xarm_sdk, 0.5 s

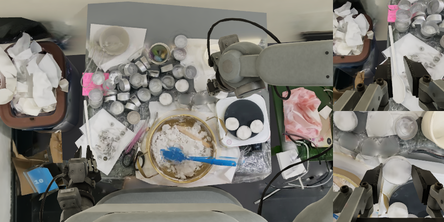R 362 -150 91, 0 -1 -100, 27 -96 1, 40. L 207 214 100, 71 8 -70, 12 -99 0, 16. Camera 137 -1 1196, 15 0 -99, -1 -100 0
right.set_servo_cartesian([362.5, -150.1, 90.7, 179.7, 0.1, 15.9])
right.set_gripper_position(336)
left.set_servo_cartesian([206.9, 214.3, 100.0, -179.8, -45.7, 6.4])
left.set_gripper_position(138)

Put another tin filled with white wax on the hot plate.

right.set_servo_cartesian([322.6, -187.0, 103.2, 180.2, 0.0, 19.5])
right.set_gripper_position(0)
